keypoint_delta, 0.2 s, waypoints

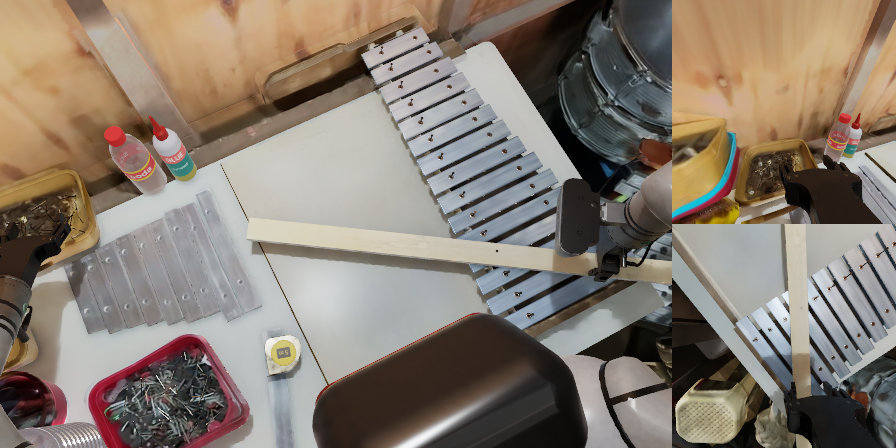R 409 811 198, 15 99 0, 14 -2 99, 56. L -444 755 223, -17 58 80, 98 0 21, 64. Camera 907, 0 96 29, 100 0 0

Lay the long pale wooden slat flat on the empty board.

R503502496509497501505499492
